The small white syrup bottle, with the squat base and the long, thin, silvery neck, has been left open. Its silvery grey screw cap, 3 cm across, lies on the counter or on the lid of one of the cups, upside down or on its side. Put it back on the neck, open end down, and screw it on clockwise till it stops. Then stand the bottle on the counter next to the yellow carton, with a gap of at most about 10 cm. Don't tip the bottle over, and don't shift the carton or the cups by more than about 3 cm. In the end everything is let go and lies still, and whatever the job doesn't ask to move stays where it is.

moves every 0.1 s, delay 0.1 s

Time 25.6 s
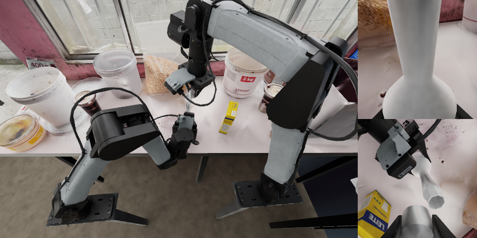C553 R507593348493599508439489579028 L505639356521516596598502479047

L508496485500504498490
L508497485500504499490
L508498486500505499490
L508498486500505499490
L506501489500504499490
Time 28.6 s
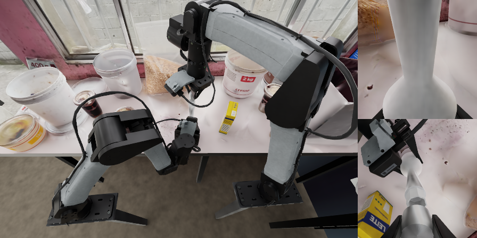C553 R507596348495600505439493579028 L508640351527515595596501473047

R499511502497500498490 L500502500
R500510501497500497490
R500510500496500497490
R501510501496500497490
R501508501498500498490
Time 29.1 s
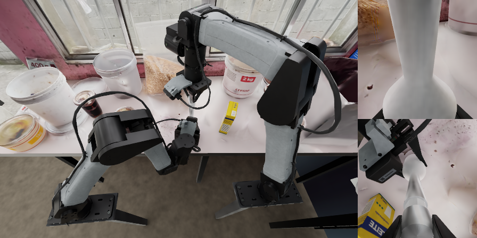C553 R507600348499600501439498579028 L508640351527515595596500473047

R501505501
R501505501
R501507501
R501507500
R501507500
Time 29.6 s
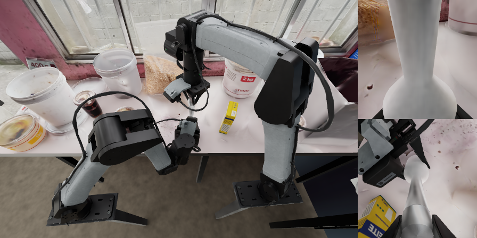C553 R507603348500600500439500579028 L508640351527515595596500473047

R501507501
R501507501
R501507500
R501507500
R501506500
R501506500
R501506500
R501506500
R501506501
R501506501
R501507500
R501506500
R501506500
R501506500499524499504
R501506500499548500500
R501506500498568500500
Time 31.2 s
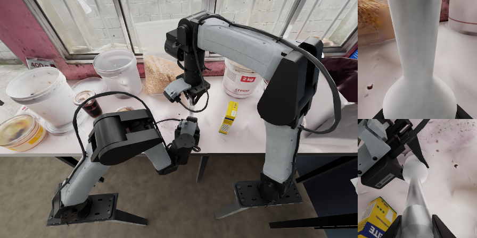C553 R507603348499600501446499584028 L508640351527515595596500473047

R501506500498579500500
R501506500498584500500
R501506500498587500500
R501506499498585500500
R501506499498583500500
